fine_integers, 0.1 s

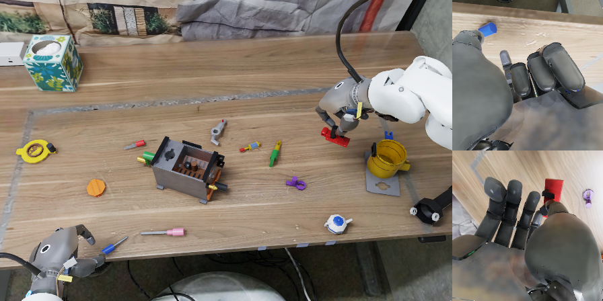R 518 -290 186, -14 17 -98, 97 24 -10, 12, tips -75 152 231, -75 175 228, -92 134 186, -105 129 162, -107 127 139. L 312 258 49, 15 -18 -97, 76 65 0, 30, tips -72 141 219, -71 183 220, -36 153 135, -15 153 131, 1 157 123. Camera 23 -17 876, 55 -3 -84, -5 -100 0
51825,-29030,18613,-18194,-22932,-682,1231,-7518,15196,23075,-7507,17452,22825,-9181,13395,18581,-10508,12930,16249,-10730,12734,13895,31170,25808,4892,12284,26586,-1496,3015,-7205,14071,21907,-7091,18324,21980,-3559,15305,13502,-1510,15350,13066,121,15730,12310

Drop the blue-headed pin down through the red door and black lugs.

51396,-28468,19831,-17417,-23979,-291,0,-7519,15197,23073,-7508,17447,22822,-9181,13395,18582,-10504,12928,16242,-10731,12734,13895,31378,25707,4996,12279,26528,-1491,2895,-7208,14068,21908,-7077,18291,21973,-3560,15307,13494,-1510,15350,13066,121,15723,12316
